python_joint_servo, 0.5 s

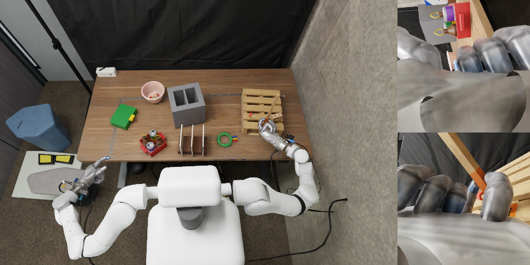R joints -72 -60 -9 -63 -140 -57 -46, 503 -445 159, 98 -12 15, -12 -99 -6, 11, tips -44 -159 215, -46 -192 218, -19 -163 137, 2 -167 131, 22 -172 125. L joints 98 37 -33 -75 -46 -11 -62, 272 461 130, 23 -97 7, 75 13 -65, 91, tips -53 115 214, -58 226 214, -11 152 136, 10 155 132, 31 158 127. Camera -188 -30 1350, 46 -1 -89, -4 -100 -1
right.servo_j([-1.257, -1.050, -0.154, -1.101, -2.449, -0.988, -0.795])
right.gripper.move(0.011)
right.move_thumb(-0.044, -0.159, 0.215)
right.move_index(-0.046, -0.192, 0.218)
right.move_middle(-0.019, -0.163, 0.137)
right.move_ring(0.002, -0.167, 0.131)
right.move_little(0.022, -0.172, 0.125)
left.servo_j([1.713, 0.640, -0.574, -1.313, -0.803, -0.193, -1.075])
left.gripper.move(0.091)
left.move_thumb(-0.053, 0.115, 0.214)
left.move_index(-0.058, 0.226, 0.214)
left.move_middle(-0.011, 0.152, 0.136)
left.move_ring(0.010, 0.155, 0.132)
left.move_little(0.031, 0.158, 0.127)

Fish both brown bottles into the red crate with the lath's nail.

right.servo_j([-1.186, -1.036, -0.252, -1.020, -2.432, -1.042, -0.801])
right.gripper.move(0.000)
right.move_thumb(-0.044, -0.158, 0.215)
right.move_index(-0.046, -0.191, 0.218)
right.move_ring(0.001, -0.167, 0.131)
left.gripper.move(0.092)
left.move_thumb(-0.054, 0.116, 0.214)
